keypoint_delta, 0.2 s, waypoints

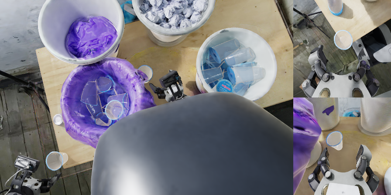R 54 850 211, -55 39 74, 82 12 55, 93. L -379 825 -152, 14 87 47, 96 -1 -27, 100. Camera 957, 0 99 15, 100 0 0

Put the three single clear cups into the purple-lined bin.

R470542529482490455445496484 L500500500505500499497500502
